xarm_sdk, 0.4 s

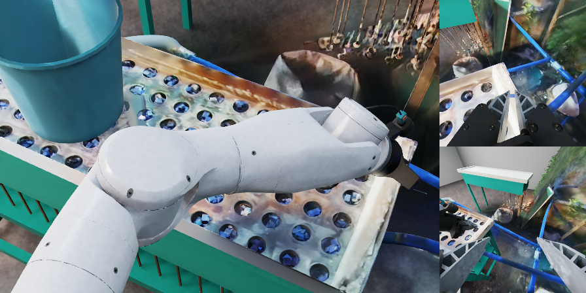R 554 -292 240, 78 22 -59, 29 -96 2, 82. L 636 -71 76, 55 -35 -76, -53 -85 1, 8. Camera 3 2 865, 57 23 -79, 36 -93 -2
right.set_servo_cartesian([554.1, -291.7, 239.6, 177.7, -54.1, 18.5])
right.set_gripper_position(842)
left.set_servo_cartesian([636.1, -71.0, 76.3, 179.3, -40.5, -31.3])
left.set_gripper_position(84)

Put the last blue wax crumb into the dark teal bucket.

left.set_servo_cartesian([638.4, -47.7, 92.9, 179.8, -40.2, -28.4])
left.set_gripper_position(0)
